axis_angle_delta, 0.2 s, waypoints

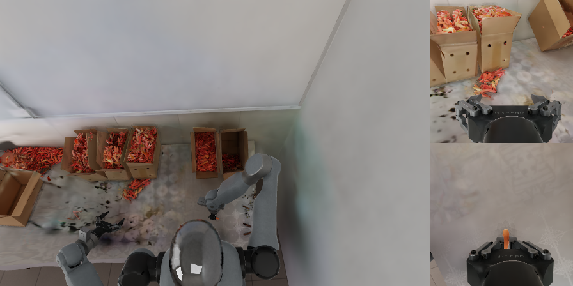R 302 -63 37, -1 -1 -100, 94 -35 -1, 11. L 302 467 192, 76 -31 -57, -38 -93 0, 102. Camera -84 -37 1446, 55 -4 -83, -6 -100 1

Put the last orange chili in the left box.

right position: 2.4 0.5 4.6; rotation: 0.47 -0.88 -0.03 1.7; gripper: 0.7
left gripper: 10.2
